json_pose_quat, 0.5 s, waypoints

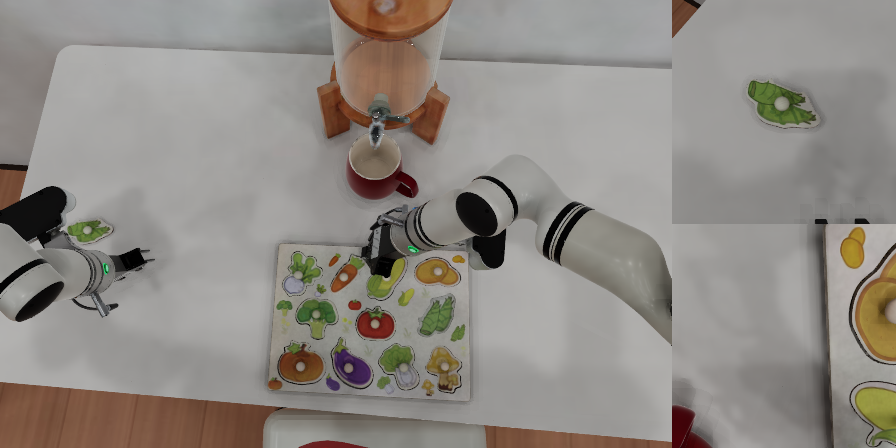R 351 10 16, 5 39 -92, -99 13 0, 0. L 321 381 45, 22 12 -97, 48 -88 0, 23. Camera 156 18 836, 28 5 -96, 0 -100 -5
{"right": {"position": [0.351, 0.010, 0.016], "rotation": [0.152, -0.644, 0.738, 0.135], "gripper": 0.000}, "left": {"position": [0.321, 0.381, 0.045], "rotation": [0.029, -0.961, -0.248, -0.120], "gripper": 0.023}}

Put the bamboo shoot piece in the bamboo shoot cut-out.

{"left": {"position": [0.363, 0.451, 0.041], "rotation": [0.044, -0.952, -0.250, -0.171]}}
